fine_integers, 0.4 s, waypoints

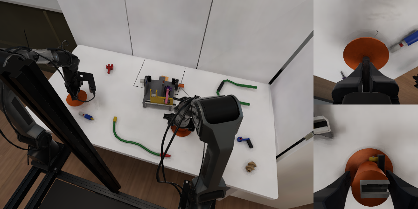R 284 -182 22, 26 0 -97, -3 -100 0, 68. L 272 346 74, -9 21 -97, -83 -56 -4, 10. Camera -159 -195 799, 55 16 -82, 29 -96 0
28418,-18248,2186,-31142,547,-4074,6790,27177,34641,7437,-26389,13968,2727,957

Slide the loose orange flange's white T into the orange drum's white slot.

28500,-18265,5062,-31209,489,-4021,7134,26472,28282,8286,-24133,14127,-1325,0
